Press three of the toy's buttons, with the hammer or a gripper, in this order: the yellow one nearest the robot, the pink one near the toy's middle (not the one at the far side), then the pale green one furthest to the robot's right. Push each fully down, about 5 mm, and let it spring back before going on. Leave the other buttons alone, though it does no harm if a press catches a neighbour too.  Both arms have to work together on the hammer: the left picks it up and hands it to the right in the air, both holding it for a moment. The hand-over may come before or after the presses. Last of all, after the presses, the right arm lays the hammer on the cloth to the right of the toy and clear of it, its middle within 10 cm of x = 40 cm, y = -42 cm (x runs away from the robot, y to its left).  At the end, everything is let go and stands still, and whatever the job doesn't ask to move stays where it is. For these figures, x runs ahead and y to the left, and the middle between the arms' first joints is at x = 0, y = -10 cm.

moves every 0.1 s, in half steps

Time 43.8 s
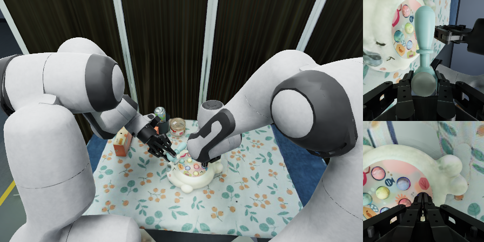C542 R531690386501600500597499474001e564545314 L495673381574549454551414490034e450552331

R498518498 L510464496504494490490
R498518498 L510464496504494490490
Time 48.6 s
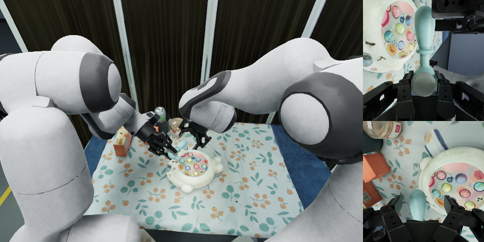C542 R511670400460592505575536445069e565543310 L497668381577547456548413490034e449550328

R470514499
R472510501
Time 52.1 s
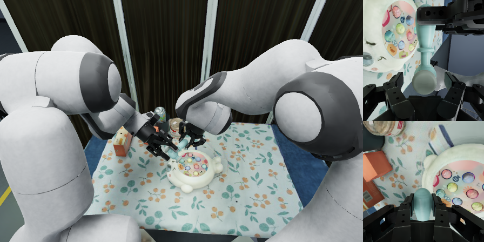C542 R508672401459591506575538445028e564544312 L496668381577547456548413490068e449549328

R566510491498498490490 L463470522
R587512486497498488490 L457464524
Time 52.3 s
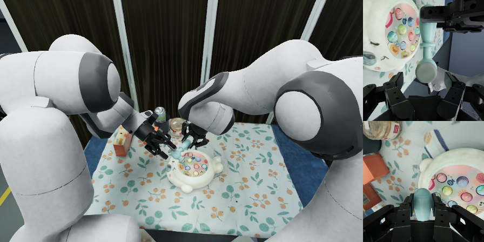C542 R511673401460591506575537445028e564544312 L495668382577548457548413490068e449549327

R597510481495496486490 L457460522
R601508477495496486490 L457460522
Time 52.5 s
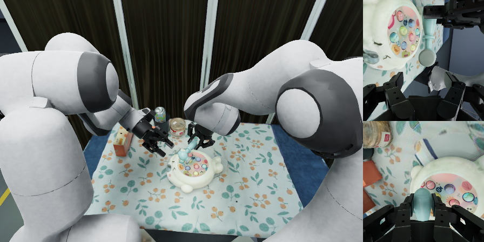C542 R520676401463593506576534445028e566544312 L492665384577548458549413489068e448549327

R601504473495496484490 L457462520
R599502469493494484490 L457464520
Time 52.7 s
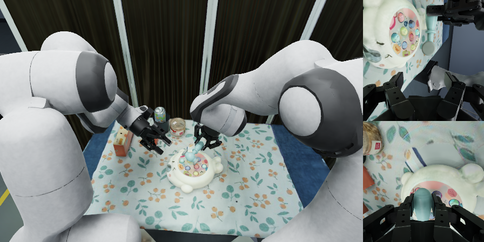C542 R525677401466594506577531445028e567544312 L490664385577548458549413489068e448549327

R571496470493494488490 L467470514
R571496470494496490490 L467470514
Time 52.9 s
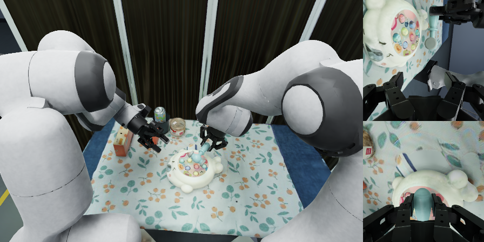C542 R533678401470595505579528445028e569543311 L487662386577548458549413489068e447549326

R575496470493496488490 L467468516
R589500470493496486490 L463466518
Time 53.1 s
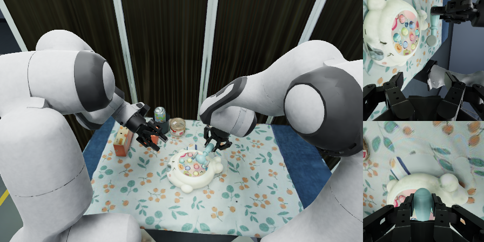C542 R539679400472596504580526445028e570543311 L486661387577548458549413489068e446549326

R571496470494496490490 L467470516
R573498472492496490490 L467472514
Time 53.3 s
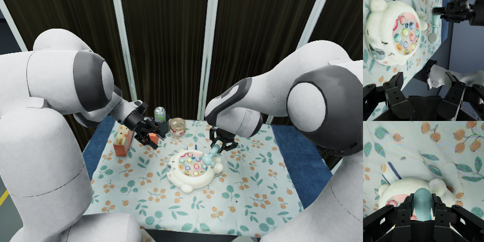C542 R545680399475597504580523445028e571543311 L484659389577548458549413489068e446549326

R577498470491496488490 L469474512
R589500472491496486490 L467472512
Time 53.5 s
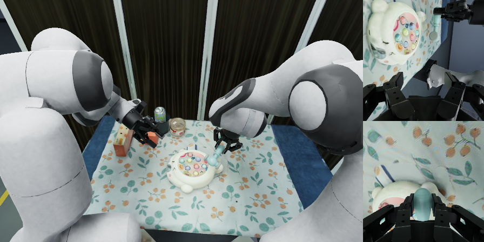C542 R550680399477597503581521446028e572543311 L482658389577548458549413489068e446549326

R569498473493496488490 L473476511
R571498472493498488490 L478480507
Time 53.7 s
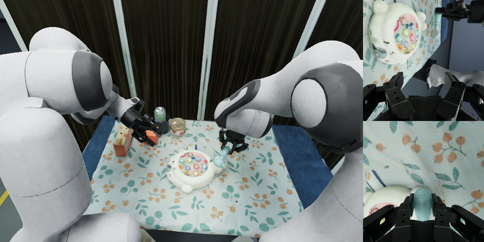C542 R557681398480598502582518445028e573542311 L481657390577548458549413489068e445549326

R575498472493496488490 L484486505
R587500472493496486490 L488490501
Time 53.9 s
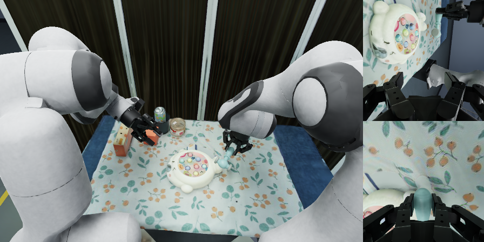C542 R560682398482598502583516446028e573542311 L481656390577548458549413489068e445549326

R569498475494498490490 L488490501
R573498472494498490490 L488490501
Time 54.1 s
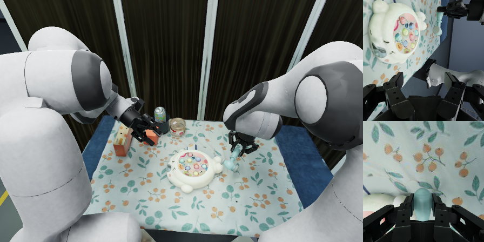C542 R568683397485599501583513446028e575542311 L480656390577548457549413489068e445549326

R575500472493496488490 L488492503
R587502472491496486490 L492496504
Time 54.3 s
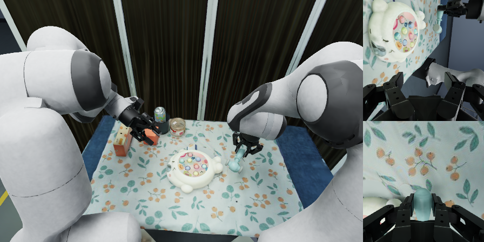C542 R573683396488599500584510446028e576542311 L479655390577548457548413490068e445549326

R567500475493498488490 L496500504
R571502476493498488490 L500504502
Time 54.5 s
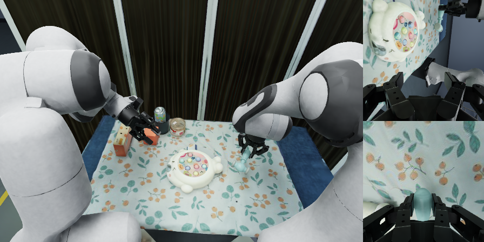C542 R579684396491600500584508446028e577542311 L479655390577547457548413490068e444549326

R575506478491498488490 L502506502
R587510478491496486490 L502504500
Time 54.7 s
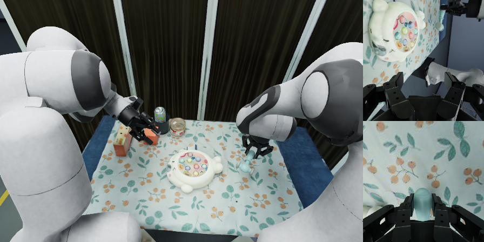C542 R585684395493600499584505446028e578542311 L479655390577547456548413490068e444549327

R569510481491498488490
R563528483494498490490
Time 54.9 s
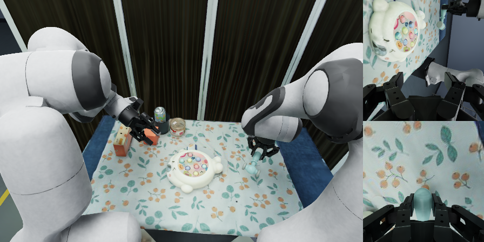C542 R591685394496600498584503446028e579543311 L479655390577547456548413490068e444550327

R553542485494498490490
R552552489494496490490
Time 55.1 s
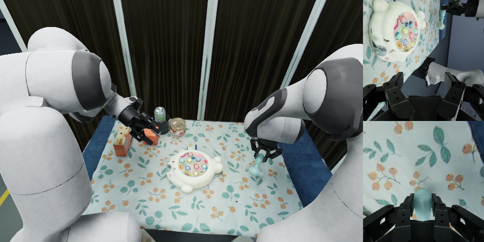C542 R594688392497600497584501446028e580543313 L479655390577547456548413490068e444550327

R546550496496496490490
R532550500498496492490
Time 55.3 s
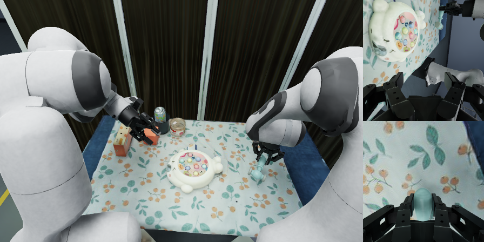C542 R597691391499600496584499446028e580545316 L479655391577547456548413490068e444550327

R520544505500498494490
R512538507
